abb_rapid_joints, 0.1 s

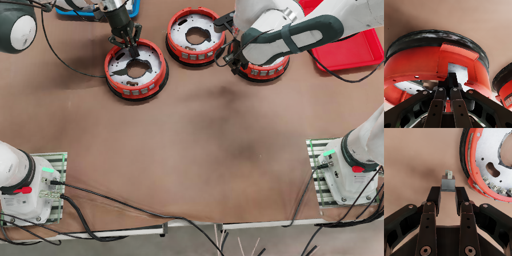R joints 47 -1 0 -143 0 139 21, 306 -186 123, -4 -1 -100, 45 -89 -1, 24. L joints -34 33 7 -107 -33 117 -37, 435 181 48, -44 -23 -87, 49 -87 -2, 0. Camera -249 8 1085, 34 -2 -94, -7 -100 0
T_ROB_R: MoveAbsJ [47.3,-0.8,-0.3,-142.6,0.2,139.3,20.8], vmax, fine, tool0;
T_ROB_R: g_MoveTo 23.8;
T_ROB_L: MoveAbsJ [-34.1,32.6,7.2,-107.1,-33.4,116.8,-36.8], vmax, fine, tool0;
T_ROB_L: g_MoveTo 0.3;

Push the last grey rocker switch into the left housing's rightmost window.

T_ROB_R: MoveAbsJ [50.1,3.8,2.5,-137.2,-0.4,138.2,25.9], vmax, fine, tool0;
T_ROB_R: g_MoveTo 0.0;
T_ROB_L: MoveAbsJ [-34.0,34.3,6.6,-109.2,-35.0,120.8,-34.4], vmax, fine, tool0;
T_ROB_L: g_MoveTo 0.1;
